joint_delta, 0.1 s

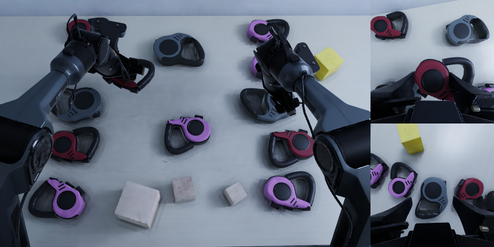R joints 19 120 -89 -22 63 99, 422 -250 94, 14 -31 -94, -95 -31 -4, 99. L joints -16 122 -92 -1 45 -3, 478 163 105, 35 -8 -93, -21 -98 0, 75. Camera 1 5 851, 40 -2 -92, 0 -100 2

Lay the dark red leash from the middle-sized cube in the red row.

R500500500500500500501 L593556423505508485459
